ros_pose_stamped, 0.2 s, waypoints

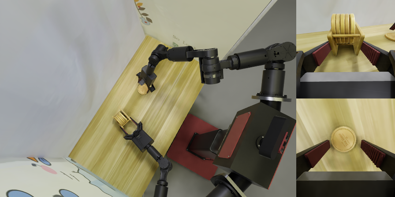R 563 -84 20, 8 20 -98, 94 -35 0, 85. L 541 182 39, 88 -27 -38, -29 -96 0, 75. Camera 340 247 1478, 11 -19 -98, -87 -49 0
right_pose: {position: {x: 0.5627, y: -0.0837, z: 0.0197}, orientation: {x: -0.816, y: -0.568, z: -0.090, w: 0.062}}
right_gripper: {position: 0.0845}
left_pose: {position: {x: 0.5414, y: 0.1820, z: 0.0385}, orientation: {x: 0.821, y: -0.123, z: 0.551, w: 0.083}}
left_gripper: {position: 0.0751}

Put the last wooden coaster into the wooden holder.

right_pose: {position: {x: 0.5619, y: -0.0820, z: 0.0111}, orientation: {x: -0.818, y: -0.564, z: -0.093, w: 0.067}}
right_gripper: {position: 0.0856}
left_gripper: {position: 0.0687}
